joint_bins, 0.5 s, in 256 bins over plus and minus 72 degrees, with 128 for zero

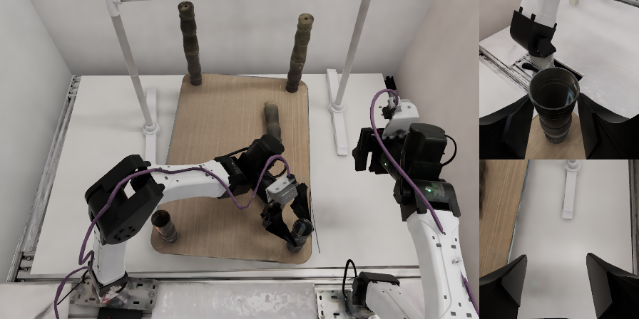R joints -5 55 54 -30 -9 -6, 306 -294 257, 85 13 -52, 14 -99 -1, 67. L joints -53 110 71 8 82 31, 115 -135 198, -73 -68 -7, -68 73 2, 48. Camera -141 -3 961, 50 1 -87, 5 -100 1

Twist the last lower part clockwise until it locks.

128 128 128 128 128 128 190 128 127 128 130 130 127 245
